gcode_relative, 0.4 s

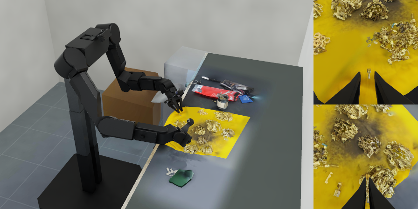R 600 -126 43, 37 60 -71, 83 -55 -2, 4. L 474 142 30, 63 -33 -70, -47 -88 0, 23. Camera 899 -1475 1213, -27 78 -56, 94 33 0

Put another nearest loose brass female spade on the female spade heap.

T1 G91 G1 X0.3 Y0.4 Z-0.6 A0.0 B0.0 C0.0 S0.0
T2 G91 G1 X0.0 Y0.0 Z0.0 A0.0 B0.0 C0.0 S22.7
